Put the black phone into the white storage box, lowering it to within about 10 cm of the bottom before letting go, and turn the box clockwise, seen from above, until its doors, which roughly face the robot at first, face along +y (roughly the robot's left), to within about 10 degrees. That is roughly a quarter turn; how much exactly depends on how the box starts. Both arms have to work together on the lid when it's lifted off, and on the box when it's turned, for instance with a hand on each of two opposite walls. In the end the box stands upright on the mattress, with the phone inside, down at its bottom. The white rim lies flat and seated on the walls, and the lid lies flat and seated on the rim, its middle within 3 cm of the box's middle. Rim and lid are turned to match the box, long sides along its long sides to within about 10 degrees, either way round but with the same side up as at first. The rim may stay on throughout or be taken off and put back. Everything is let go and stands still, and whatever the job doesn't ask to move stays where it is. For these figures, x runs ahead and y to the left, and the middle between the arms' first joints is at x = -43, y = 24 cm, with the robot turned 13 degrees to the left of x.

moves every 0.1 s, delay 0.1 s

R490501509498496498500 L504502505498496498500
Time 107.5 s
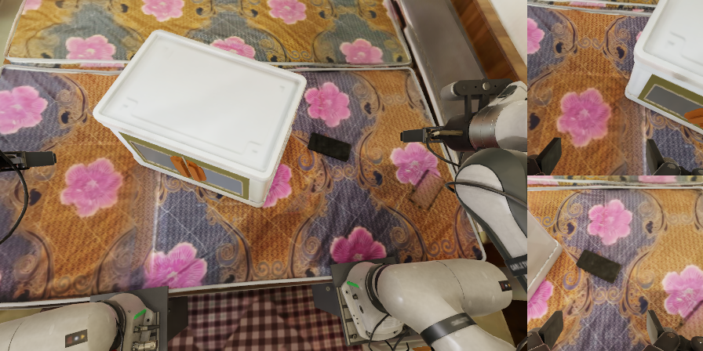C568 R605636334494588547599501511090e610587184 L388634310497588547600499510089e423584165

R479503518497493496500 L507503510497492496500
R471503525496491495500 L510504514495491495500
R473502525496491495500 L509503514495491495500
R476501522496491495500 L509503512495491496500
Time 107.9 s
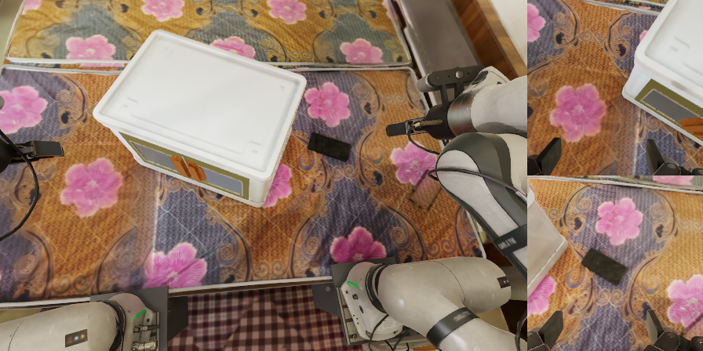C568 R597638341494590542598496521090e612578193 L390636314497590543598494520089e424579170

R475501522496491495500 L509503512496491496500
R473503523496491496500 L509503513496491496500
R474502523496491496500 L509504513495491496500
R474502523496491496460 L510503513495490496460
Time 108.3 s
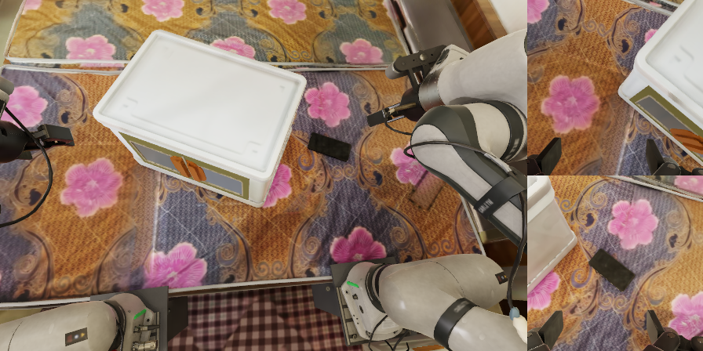C568 R587639350495593536593491535090e612568208 L394637319497593537594489534089e424573177

R474502523496491496460 L510503513495490496460
R474502523496490496460 L509503512496491497460
R475502522496490496465 L509504512495491497465
R474502522496491497474 L509504513495490497476
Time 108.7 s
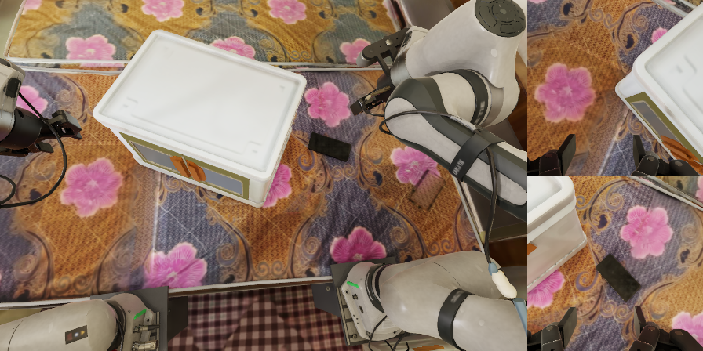C568 R576640359496595531587488548061e610562223 L398639324498595531587487547059e425568186

R474503522495491497485 L509504513495490497486
R474503523495490497495 L509504513496490497500
R474502523495490497500 L510504512496490497500
R473502522496490497500 L509504512495490497500
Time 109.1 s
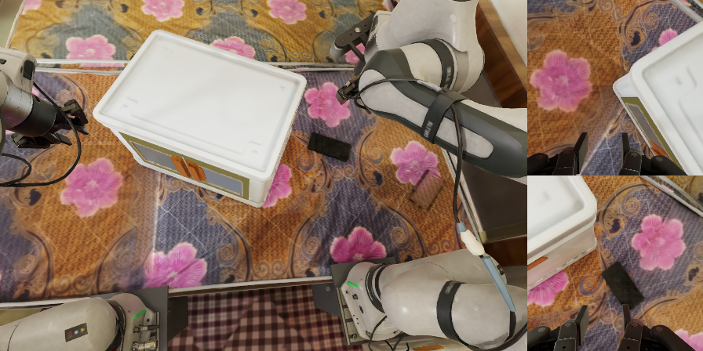C568 R566642368497597524579487561040e605558239 L401640329498597524579487560040e425564195

R473502521496490497500 L510504513495490497500
R473503522495491498500 L510504514495490498500
R474503523495491498500 L509504513496491498500
R474503523495490498500 L509504512495491498500
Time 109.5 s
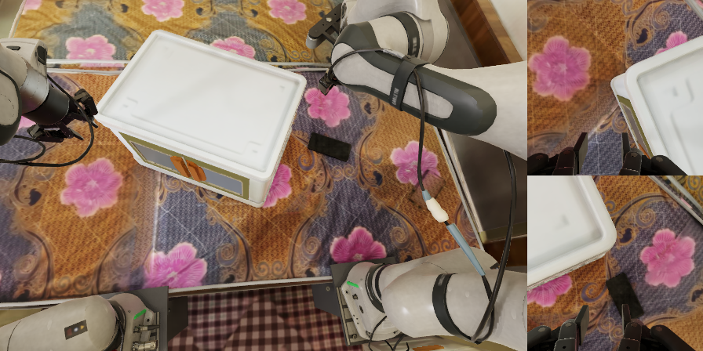C568 R555643376498598518569488572040e599558253 L405642334499598518568488572040e424561204

R473502522496490498500 L508504512495490498500
R473502521495490498500 L509504513495490499500
R474503523495490498500 L509504513495490499500
R474504523495490499500 L509504512495490499500
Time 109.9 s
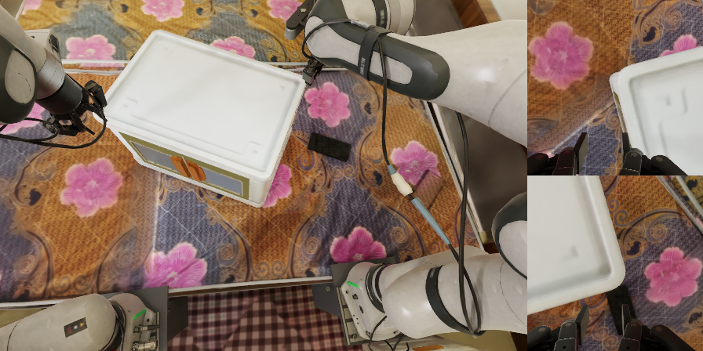C568 R544645385499599512557491582040e592562268 L409644339499599512557491582040e423560213

R473503523495490499500 L508505513495490499500
R484500513497494499500 L506503508497494500500
R486500511497495499500 L505502507497495500500
R486501510498494500500 L504502506497494500500
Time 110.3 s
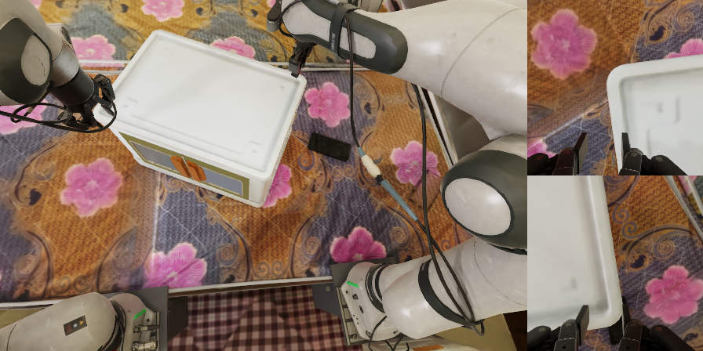C568 R536647392500600506547495588040e585567280 L412646343500600506547495588040e421559221

R482502514497494500500 L506503508497494500500
R489503510498497500500 L503503506498497500500
R493500507498497500500 L502501503499497500500
R493498505499497500500 L502501502498497500500
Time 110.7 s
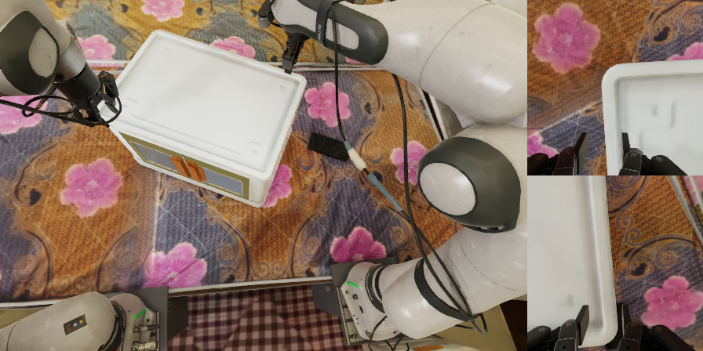C568 R531648397500600503541497591040e582571287 L413646345500600503541497591040e419558225

R490500506498497500500 L503502504498497500500
R492502506498497500500 L502502505
R493501505 L502501503499498500500
R494500505499498500500 L502501502499497500500
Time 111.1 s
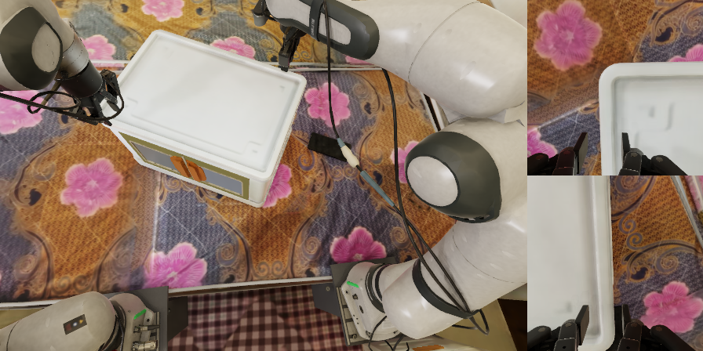C568 R528648399500600501537499593040e580574290 L414647347500600502537498593040e418558227

R493501505499497500500 L503501503498497500500
R494501505 L502502503
R497500503 L501501502
hold
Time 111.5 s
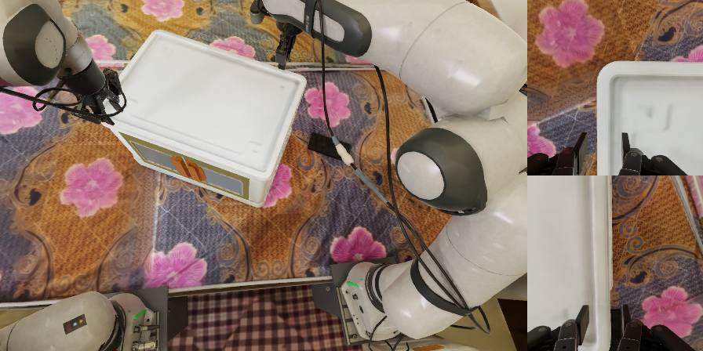C568 R526648401500600501535500594040e579576293 L415647348500600500534500594040e418558229

hold
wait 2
R499507499 L499508498
R499514499 L499513496
R499515499 L499513497
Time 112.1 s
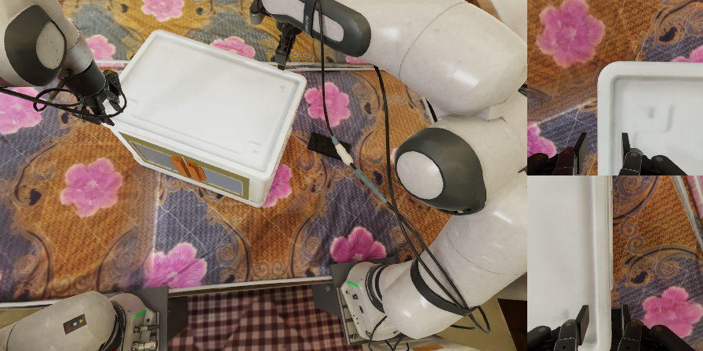C568 R526650400500600500535500594040e579577293 L415649347500600499534501594040e418558229

R499512500 L500510499
R500508500 L500508500
R500507500 L500508500
R500506501 L501506501
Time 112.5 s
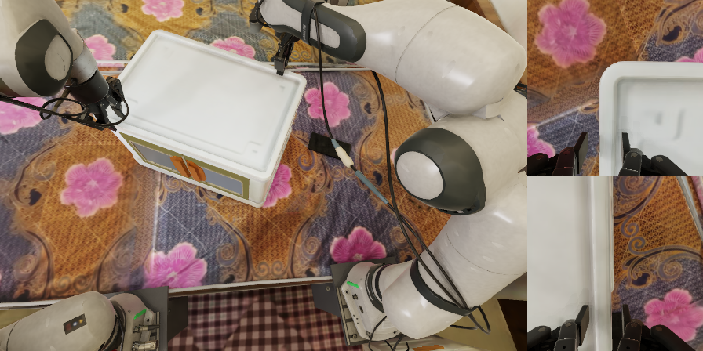C568 R525654400500600500534500594040e579577293 L414653346500600500534500594040e418558229

R500505501 L501505501
R500505501 L501505501
R500505501 L500505501
R500503500 L500503501
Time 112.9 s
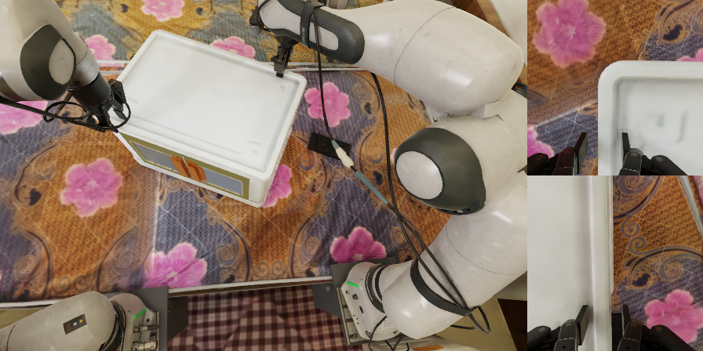C568 R525656400500600500534500594040e579577293 L415655346500600500534500594040e417558230

R500503500 L500503500
R500503500 L500504500
R500504500 L500504500
R500505500 L501504501
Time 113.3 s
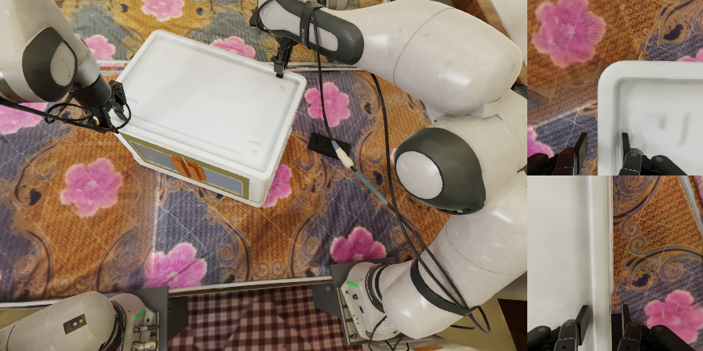C568 R525657400500600500534500594040e579577293 L415656346500600500534500594040e417558230

R500506500 L501503501
R500506500 L501503501
R500506500 L500503501
R500506500 L500503501
R500506500 L500503501
R500506500 L500503501
R500506500 L500503500
R500506500 L500503500
R500506500 L500503500
R500506500 L500503500
R500506500 L500503500
R500506500 L500503500
R500506500 L500503500
R500506500 L500503500
R500502500500500499460 L500501500500500500460
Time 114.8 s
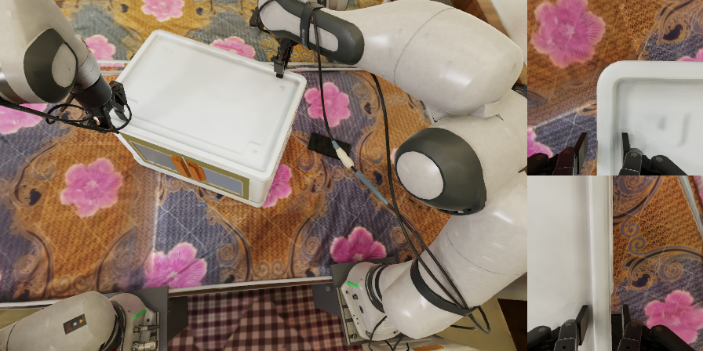C568 R525657400500600500534500594040e579577293 L415656346500600500534500594040e417559230

R500499500500500499460 L500498500500500500460
R500499501500500499463 L500499499500500500463
R501500502500500500473 L500499498499500500474
R501500502500500500484 L500499498499500500484
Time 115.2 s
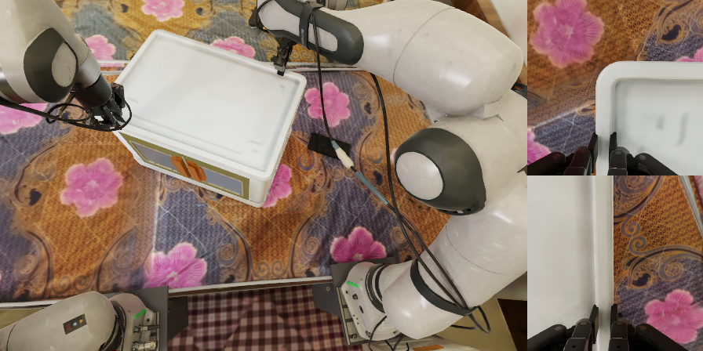C568 R525656400500600500534500594016e579577293 L415656347500600500534500594016e417559230

R501500502500500500484 L500499498499500500484
R501500502500500500484 L500499498500500500484
hold
R501494501 L499493498
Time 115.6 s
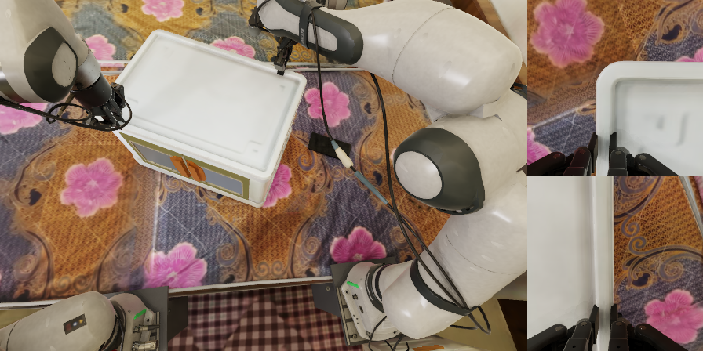C568 R525656400500600500534500594016e578577293 L415656347500600500534500594016e417558230

R501488501 L499487498
R498478498500502500490 L494477501500501500490
R495473494500504500490 L488472504500503500490
R489472488500506500490 L478472509499506500490
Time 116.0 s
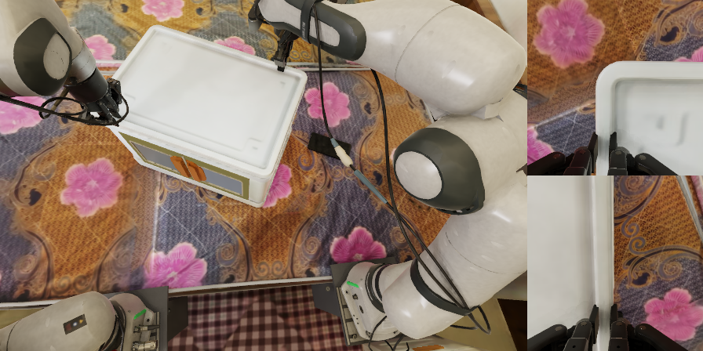C568 R525651399500600500535500594016e578577293 L414650347500600500535500594016e417558230

R485475485501507500490 L471475512499507500490
R483483484501508500490 L469483515499508500490
R483489483500508500490 L469489515500508500490
R483495481500508499490 L470494515500508501490
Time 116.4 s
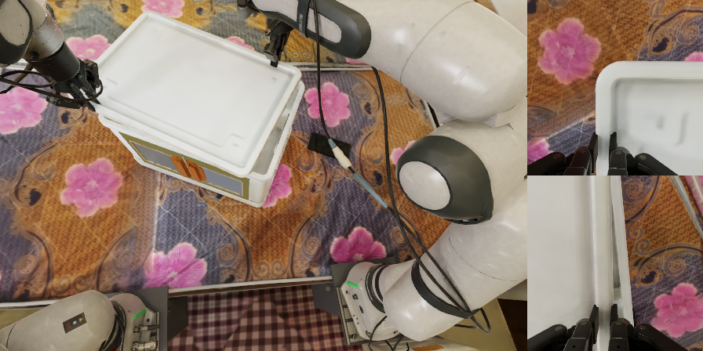C568 R518642393500600500544500590016e577575290 L403642352500600500544500590016e414559234

R482497481500508500490 L469496515500508500490
R481498480501509500490 L469497516500509500490
R480498480501509500490 L469497517500509500490
R479499480501509500490 L469497518500509500490
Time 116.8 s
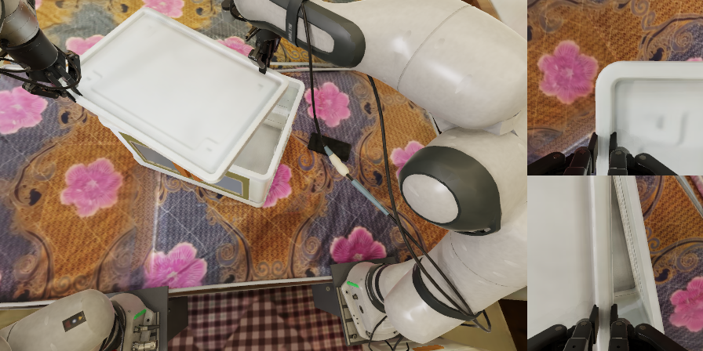C568 R510641385500600500555500584016e576573286 L390641358500600500555500584016e409560240

R479499480500509500490 L470497518500508500490
R478499480501509499490 L470497518500509500490
R477499479501509499490 L470497518501509500490
R476499478501509499490 L470497518501509500490
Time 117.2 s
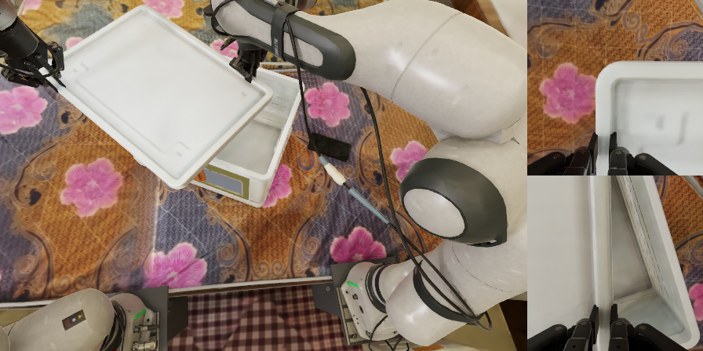C568 R500641377500600500565500576016e574572283 L378642365500600500565500576016e403562248

R476499479500509500490 L471497518500509501490
R476499480500509500490 L473496519500509501490
R475499480500509500490 L473496519500509500490
R473499480500508500490 L473497518500508500490
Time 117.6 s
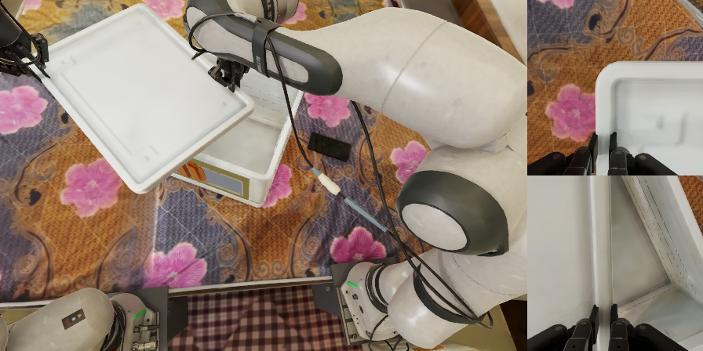C568 R489641368500600500574500567016e571572281 L367642372500600500574500567016e397566256

R473499481500508500490 L474497518500508500490
R474499481500508499490 L475497518501508500490
R474498481501508499490 L476497518501508500490
R473499481500508499490 L477497517501508500490
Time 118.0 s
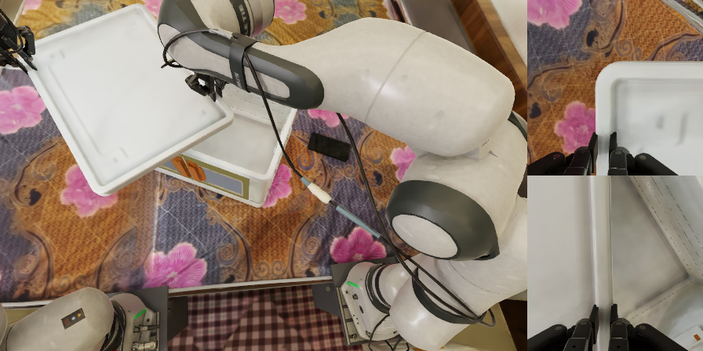C568 R478641360500600500582500558016e567574280 L357642378500600500582500558016e391572264

R473500481500508499490 L478498518500508501490
R473504483500508499490 L479502517500508501490
R473507483501508500490 L479504517500508500490
R485504490501505500490 L488502510501504500490
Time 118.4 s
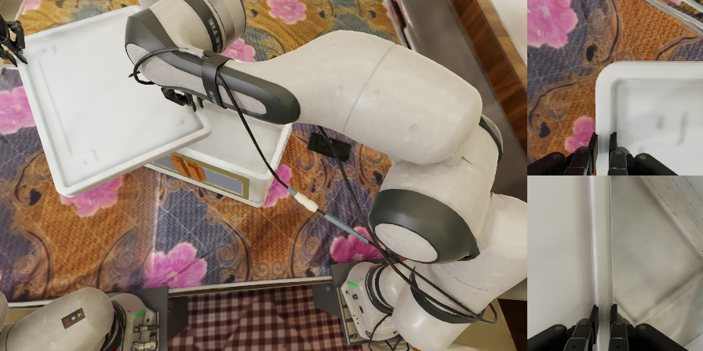C568 R466643352500600500588500548016e562577280 L348643385500600499588500548016e386578271

R491509495500503500490 L492507507501502500490
R495513496 L495511505501502501490
R491518493500503500490 L492516506501503501490
R494511495 L494508505
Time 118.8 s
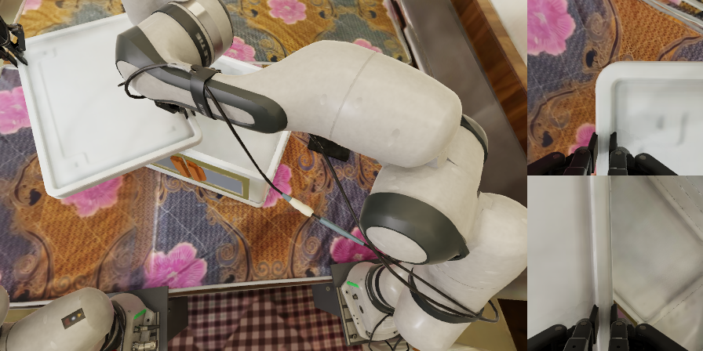C568 R462647350500600499590500544016e559578280 L345648387500600499590500544016e384582274

R499506498 L497504502
R501506499 L499504501
R501509499 L499509501
R500508498 L498507502
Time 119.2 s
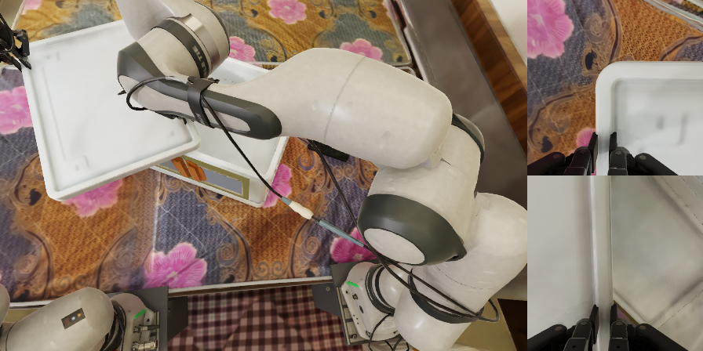C568 R461652349500600500590500543016e559579280 L345652388500600499590500543016e383582275

R500506499 L498504502
R499506499 L497504502
R499507498 L498506502
R499506498 L498505502
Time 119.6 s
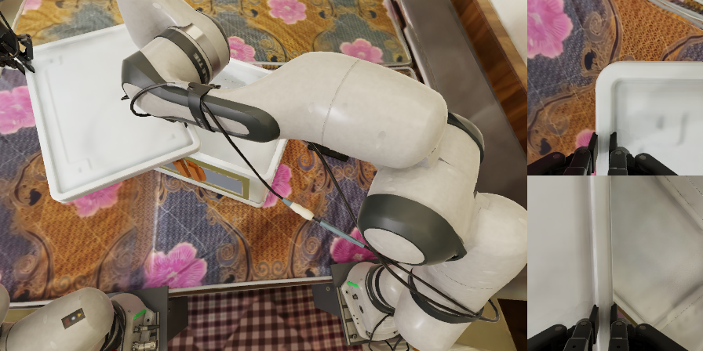C568 R461655349500600500590500543016e559579280 L344655388500600499590501543016e383583275

R500502499 L498501502
L498499502
L498499502
L498499502
L498499502
L498499502
L499499502
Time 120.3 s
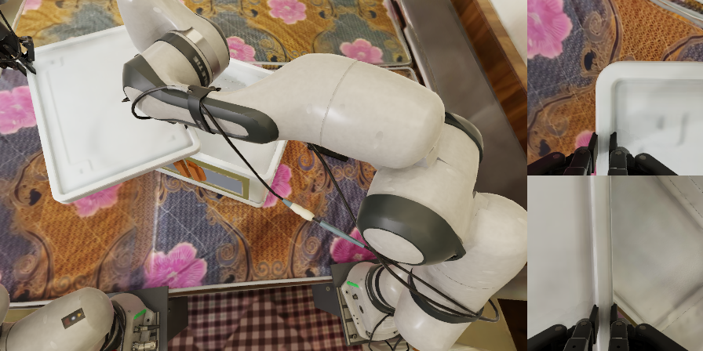C568 R460656349500600500590500543016e558579280 L344656388500600500590501543016e383583275

hold
hold
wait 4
R501500499500500499524
R501499499500500499524
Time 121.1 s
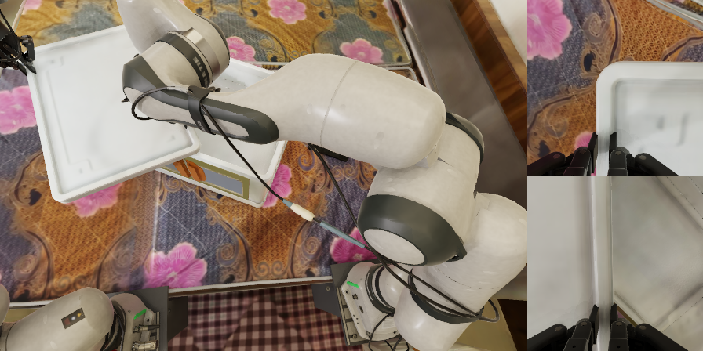C568 R460656349500600500590500543016e558579280 L344656388500600500590500543016e383583275

R501499499500500499524
R498500501500501501515 L502501498
R504487503500499501506 L503501498
R510472504500498501500 L503501498
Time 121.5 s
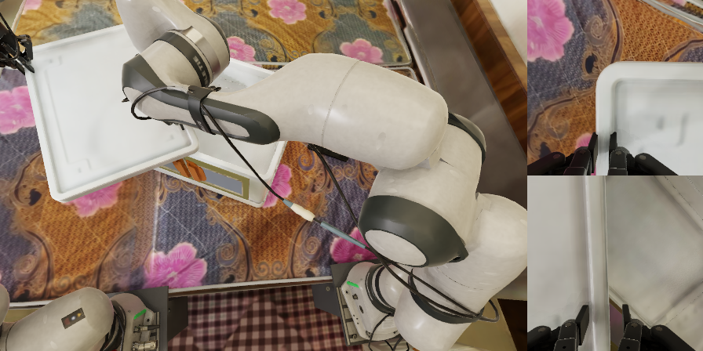C568 R461655349501600500590499543040e559578279 L343656389499600501590501543016e383583275

R524471505499496500500 L502500499
R531484505499494500500
R533501508500494500500
R533503508500494501500
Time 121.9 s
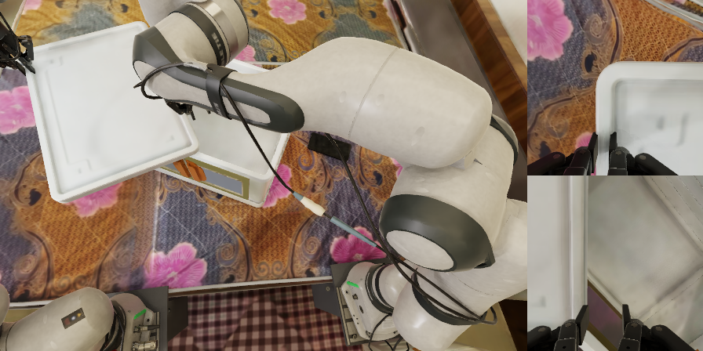C568 R471646352501600500588499548040e565574277 L344656388499600500590501543016e383583275

R534499506500494500500
R534499507500494501500
R532500508500494501500
R532501507500494501500
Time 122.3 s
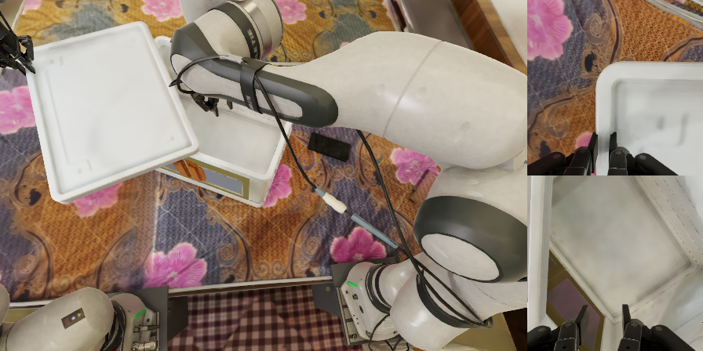C568 R485646355501600500583499556040e573568274 L344656388499600500590501543016e383583275

R533500507500494500500
R533500506500494500500
R533500507500494501500
R533500507500494501500
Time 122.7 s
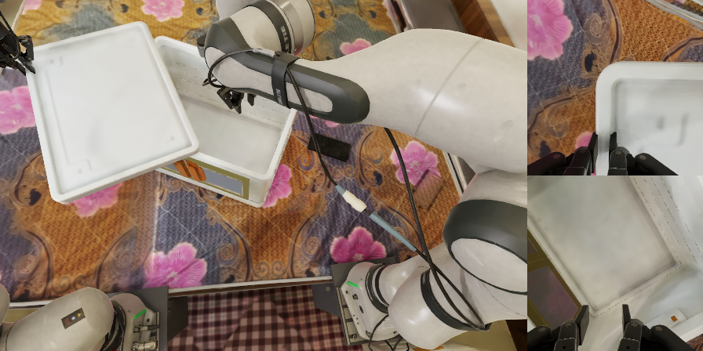C568 R500646358501600500578499563040e580565271 L344656388499600500590500543016e383583275

R533500507500494501540
R532500507500494500540
R532500508500493500540
R533500508500493500537
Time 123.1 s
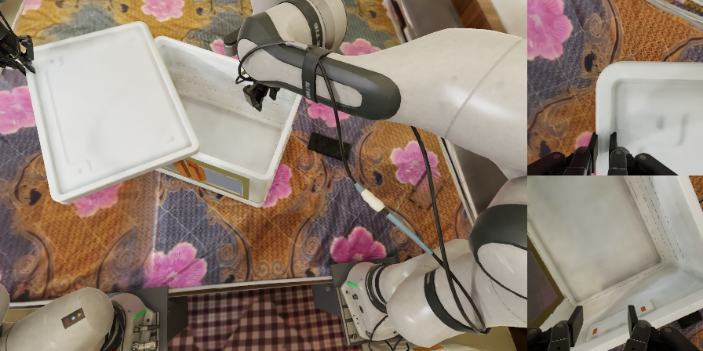C568 R514646362501600500572500570057e585562267 L344656388499600500590500543016e383583275

R533500508500494501527
R533500507500494501517
R532500507500494501508
R532500508501494500500
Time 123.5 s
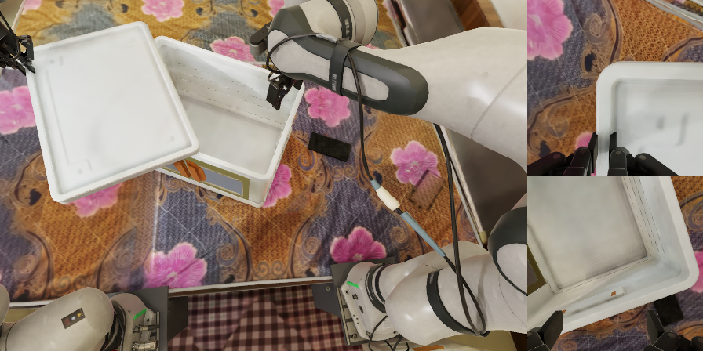C568 R528646365500600500565500576090e590561264 L344656388500600500590500543016e383583275

R532501508501494500500
R533503508500494500500
R533505508500494500500
R532506508500494500500
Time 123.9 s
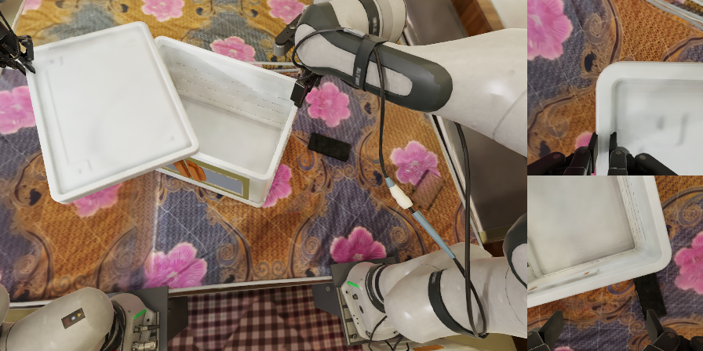C568 R542647369501600500558500581089e594560262 L344656388500600500590500543016e383583275

R531508507501494500500
R532510507501494500500
R531514507500494500500
R529517507500494500500
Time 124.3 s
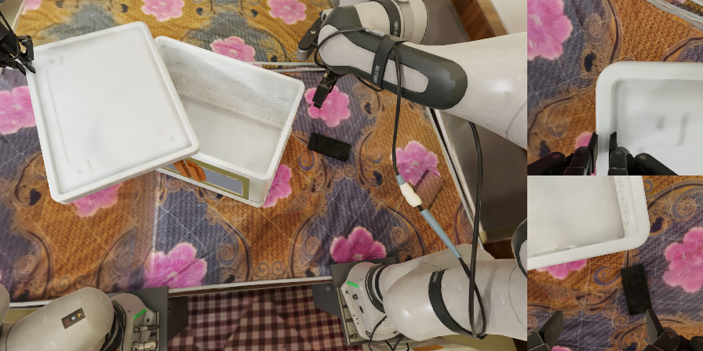C568 R556651372501600500551500586089e596560261 L344656388500600500590500543016e383583275

R524522507500495500500
R521526506501496500500
R517530505501497500500
R514531505501497500500
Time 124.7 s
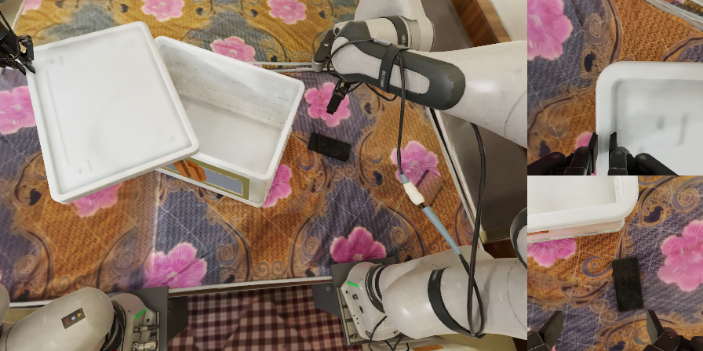C568 R566661374500600500545500589089e597560263 L344656388500600500590500543016e383583275

R511533504
R510534504500498500500
R509533503500498501500
R510533503500498501500
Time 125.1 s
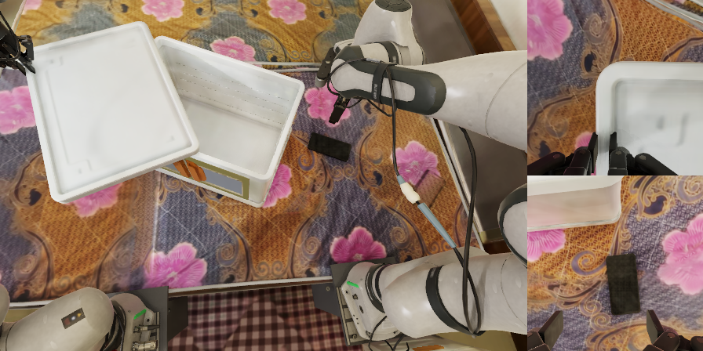C568 R571674375501600500543500590089e596561267 L344656388500600500590500543016e383583275

R510533504501498500500
R509534504501498500500
R509533503500498500500
R510533503500498501500
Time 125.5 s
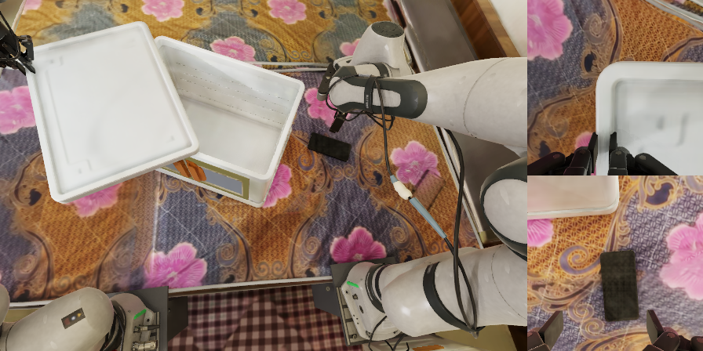C568 R576688375501600500540500592089e594563273 L344656388500600500590500543016e383583275

R509533504500498501500
R508534503501498500500
R508534503501498500500
R509533504501498500500
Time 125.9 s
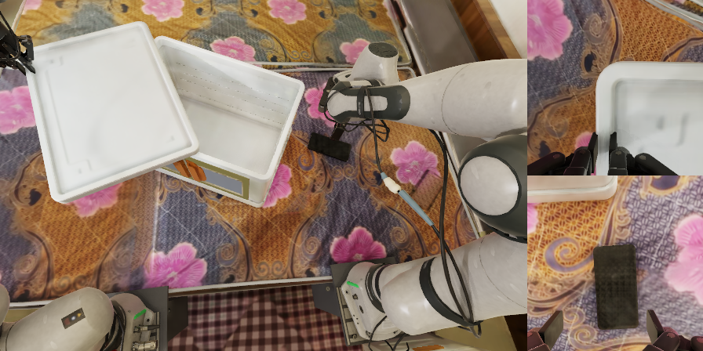C568 R580702376501600500538500593089e593566280 L344656388500600500590500543016e383583275

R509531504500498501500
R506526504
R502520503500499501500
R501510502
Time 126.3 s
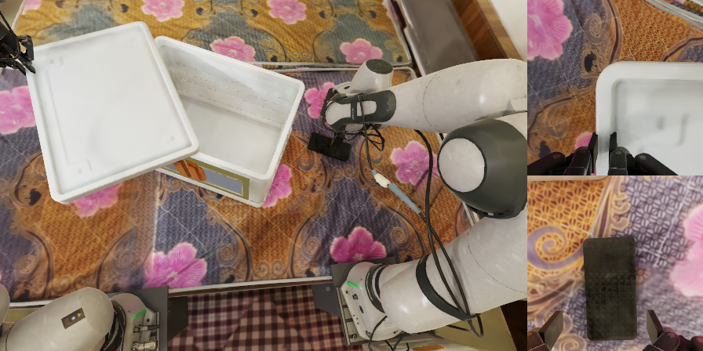C568 R584714376500600500536500593089e591570288 L344656388500600500590500543016e383583275

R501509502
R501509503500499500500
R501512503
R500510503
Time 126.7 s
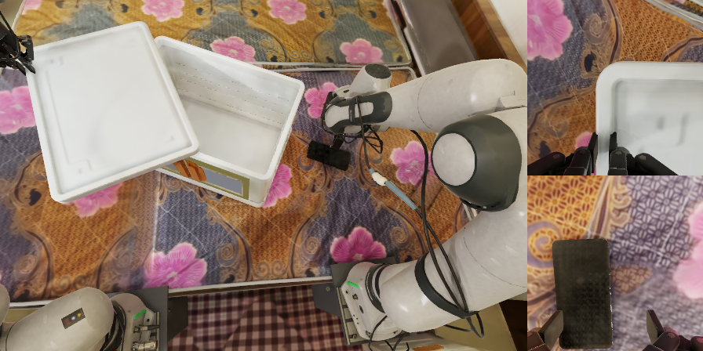C568 R585718376500600500535500594089e591572290 L344656388500600500590500543016e383583275

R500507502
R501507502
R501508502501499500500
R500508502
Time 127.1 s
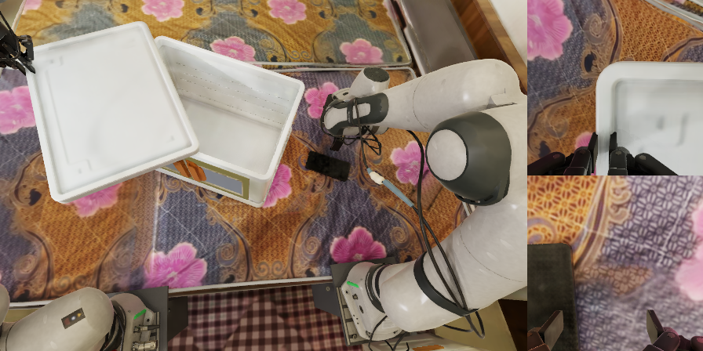C568 R586721377501600500534500594089e591573292 L344656388500600500590500543016e383583275

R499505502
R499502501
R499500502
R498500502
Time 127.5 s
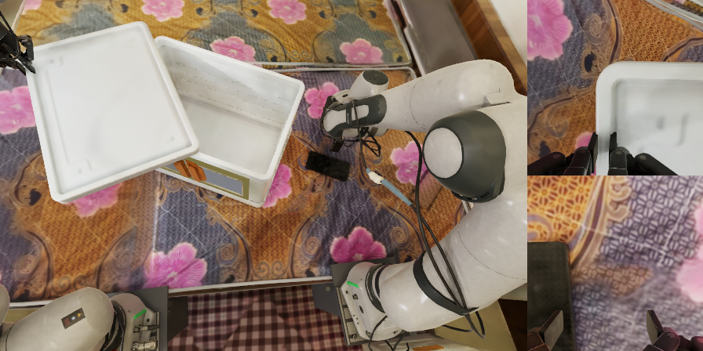C568 R586723377501600500534499594089e590574293 L344656388500600500590500543016e383583275

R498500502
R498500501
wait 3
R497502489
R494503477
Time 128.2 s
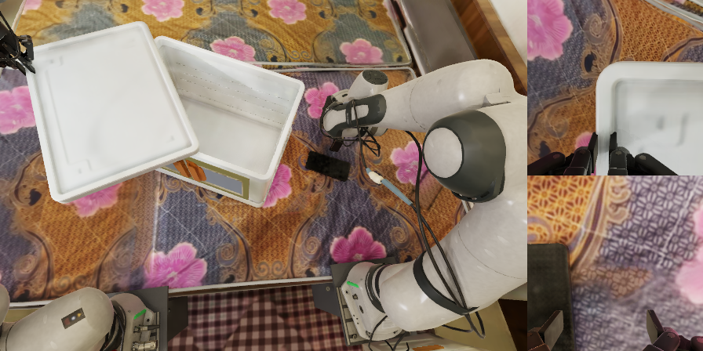C568 R586723377501600500534500594089e591574293 L344656388499600500590500543016e383583275

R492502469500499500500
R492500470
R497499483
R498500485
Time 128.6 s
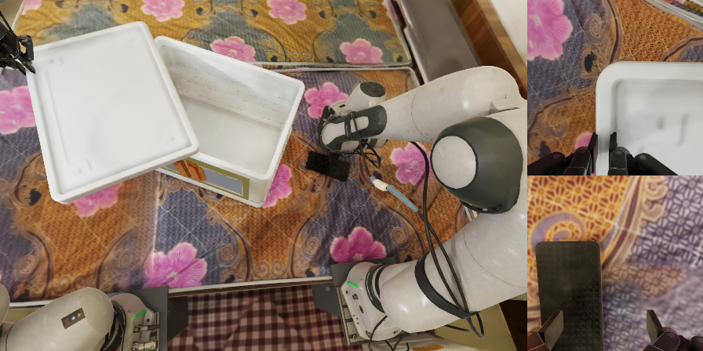C568 R583724366500600500533500594089e590571289 L344656388499600500590500543016e383583275

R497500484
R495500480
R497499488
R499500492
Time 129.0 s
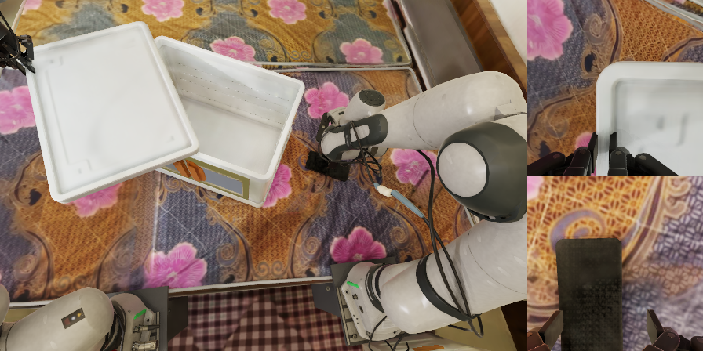C568 R581724360500600500533500594089e590569286 L344656388499600500590500543016e383583275

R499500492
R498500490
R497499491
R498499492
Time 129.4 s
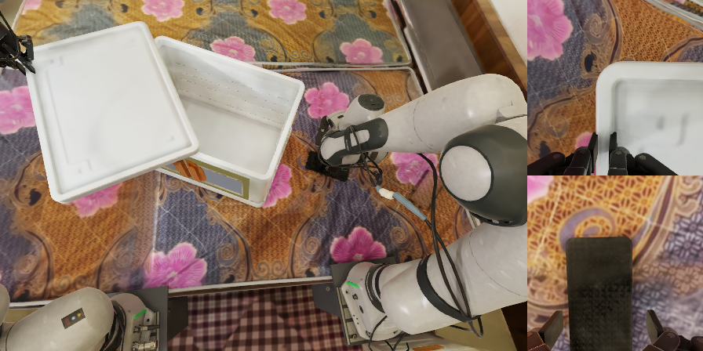C568 R581725357500600500533500594089e590569285 L344656388499600500590500543016e383583275

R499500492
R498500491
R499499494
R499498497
